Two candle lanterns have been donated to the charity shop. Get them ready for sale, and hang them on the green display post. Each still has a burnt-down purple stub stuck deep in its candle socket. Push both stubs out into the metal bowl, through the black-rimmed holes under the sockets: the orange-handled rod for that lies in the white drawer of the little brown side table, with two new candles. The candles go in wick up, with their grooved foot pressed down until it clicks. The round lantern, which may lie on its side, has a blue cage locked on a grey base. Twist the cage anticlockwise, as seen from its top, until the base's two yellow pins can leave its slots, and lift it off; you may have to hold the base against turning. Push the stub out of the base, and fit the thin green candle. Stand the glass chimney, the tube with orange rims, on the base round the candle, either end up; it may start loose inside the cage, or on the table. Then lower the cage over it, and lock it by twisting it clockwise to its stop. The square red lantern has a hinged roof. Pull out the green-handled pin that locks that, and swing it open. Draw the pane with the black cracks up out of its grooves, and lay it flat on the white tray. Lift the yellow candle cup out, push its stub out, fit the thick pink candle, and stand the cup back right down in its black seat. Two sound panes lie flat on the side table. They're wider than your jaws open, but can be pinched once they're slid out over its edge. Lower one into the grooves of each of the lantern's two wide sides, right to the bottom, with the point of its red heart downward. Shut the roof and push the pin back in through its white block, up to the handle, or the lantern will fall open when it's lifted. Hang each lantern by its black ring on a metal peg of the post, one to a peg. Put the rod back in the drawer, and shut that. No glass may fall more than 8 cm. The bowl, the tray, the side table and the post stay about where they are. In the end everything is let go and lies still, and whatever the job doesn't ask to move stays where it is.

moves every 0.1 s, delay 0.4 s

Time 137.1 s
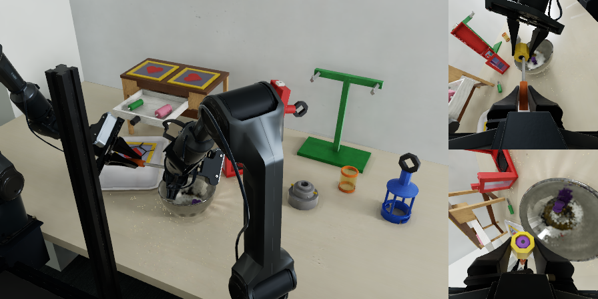C534 R470658462483566573480570432038 L446658468584554504472549418015

L500498503
L500499502
hold
hold
hold
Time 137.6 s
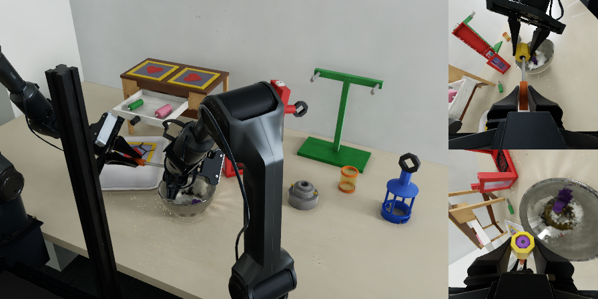C534 R470658462483566573480570432038 L446658469584555505472550418015

L500500500500501500490
L500500500500502499490
hold
hold
L501501498
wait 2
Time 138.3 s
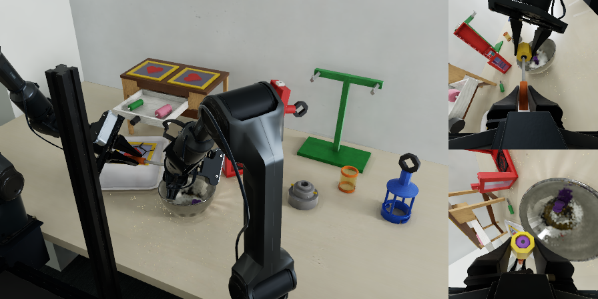C534 R470658462483566573480570432038 L446657470584554506472551419015

hold
hold
hold
L500500500500500501490
L500500501501499503490
